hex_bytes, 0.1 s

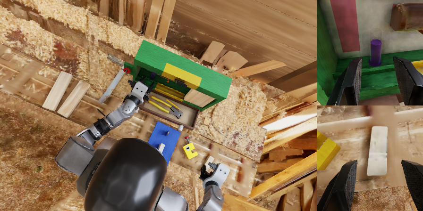R 354 805 -80, 30 82 49, 85 0 -52, 51. L 85 754 292, 51 17 84, 85 0 -52, 35. Camera 857, 16 96 23, 99 -16 0

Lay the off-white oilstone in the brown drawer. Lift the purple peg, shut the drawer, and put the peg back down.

7F87FA85C7FF7F38226057F77FC859800800800953
